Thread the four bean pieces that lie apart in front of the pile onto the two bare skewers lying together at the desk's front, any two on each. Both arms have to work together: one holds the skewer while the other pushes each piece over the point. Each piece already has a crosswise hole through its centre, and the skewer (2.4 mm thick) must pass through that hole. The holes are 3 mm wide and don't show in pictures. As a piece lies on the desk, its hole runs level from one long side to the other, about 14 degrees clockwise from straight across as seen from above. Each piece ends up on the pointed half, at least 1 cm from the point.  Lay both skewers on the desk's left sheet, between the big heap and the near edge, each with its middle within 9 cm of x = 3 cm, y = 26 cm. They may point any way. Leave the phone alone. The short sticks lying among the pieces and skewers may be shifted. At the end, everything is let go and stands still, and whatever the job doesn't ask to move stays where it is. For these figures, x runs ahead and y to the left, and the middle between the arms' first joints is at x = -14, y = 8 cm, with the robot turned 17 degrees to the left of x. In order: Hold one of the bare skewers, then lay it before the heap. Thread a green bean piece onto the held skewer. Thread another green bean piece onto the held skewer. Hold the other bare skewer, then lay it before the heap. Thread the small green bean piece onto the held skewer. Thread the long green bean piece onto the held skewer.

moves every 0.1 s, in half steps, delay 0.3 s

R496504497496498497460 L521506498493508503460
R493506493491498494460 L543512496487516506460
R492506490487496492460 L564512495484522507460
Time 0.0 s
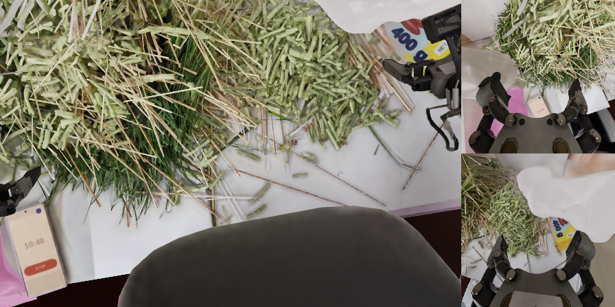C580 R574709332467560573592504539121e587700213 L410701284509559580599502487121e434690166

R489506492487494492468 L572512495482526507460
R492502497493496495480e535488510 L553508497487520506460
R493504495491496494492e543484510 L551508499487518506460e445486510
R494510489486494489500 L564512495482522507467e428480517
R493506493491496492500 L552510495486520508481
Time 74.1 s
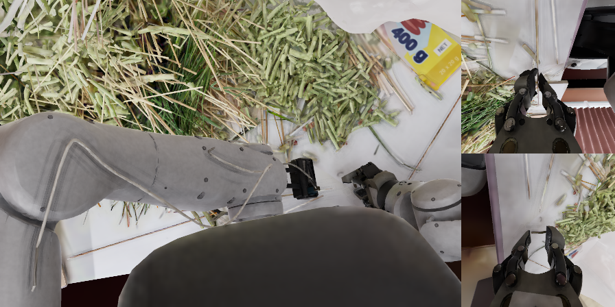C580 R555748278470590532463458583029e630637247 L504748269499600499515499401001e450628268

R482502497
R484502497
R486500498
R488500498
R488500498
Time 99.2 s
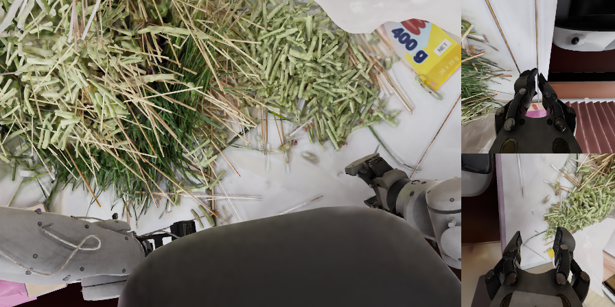C580 R553728277470590532463458583066e637637228 L455753243500600499516499401001e404629254

L498512502
L498510502
L498504500
hold
hold
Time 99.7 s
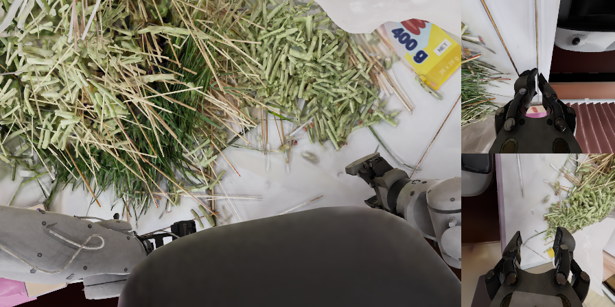C580 R554728277470590532463458583066e637636228 L455755243500600499516499401001e404631254

hold
L498500502502498500514
L498500500500498500514
L498500498500500500510
hold
hold
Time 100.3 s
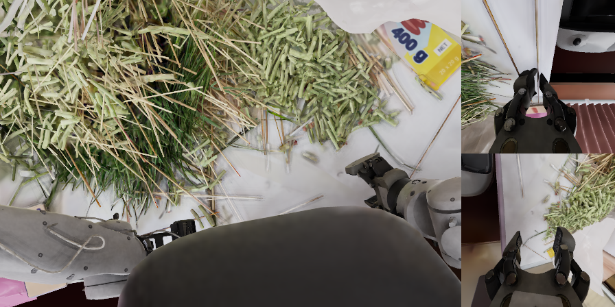C580 R554728277470590532463458583066e637636228 L455756243500600499517500401008e404632254

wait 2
L500482500
L500466500
L500446502
L502436502
L503432505500500500516
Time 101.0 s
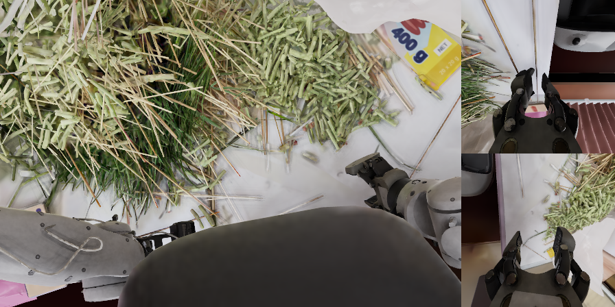C580 R554728277470590532463458583066e637636228 L454753243499600499517499401013e403629253

L503432507500500500516
L501442506502500498510e471468470
L501450506e473478471
L501472504
L503490505
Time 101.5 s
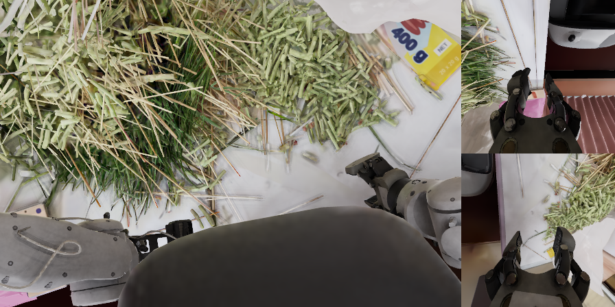C580 R554728277470590532463458583066e637636228 L454738243499600499517499401028e399619250

hold
hold
hold
hold
hold
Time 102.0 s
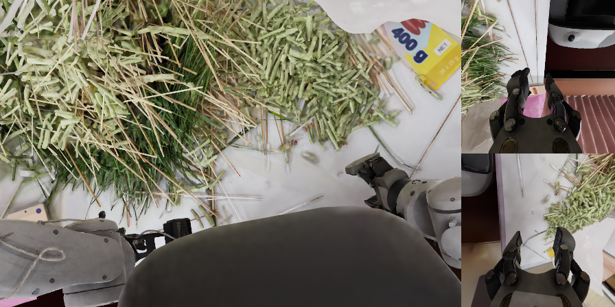C580 R554728277470590532463458583066e637636228 L454734243500600499517499401029e396617246

hold
hold
hold
hold
hold
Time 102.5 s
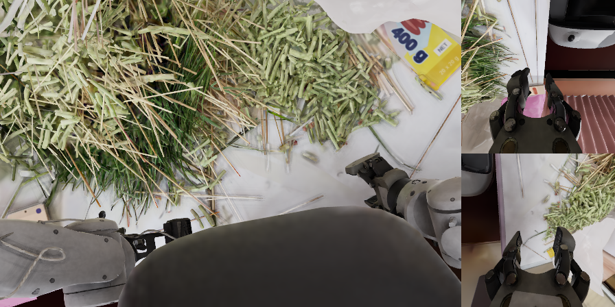C580 R553728277470590532463458583066e637636228 L455733243500600499517499401029e396617246

hold
hold
hold
hold
hold
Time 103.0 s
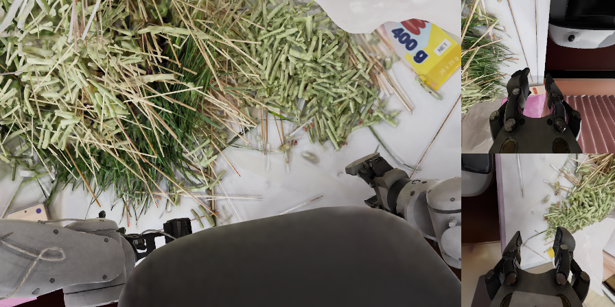C580 R553728277470590532463458583066e637636228 L455733243500600499517500401029e396617246

done
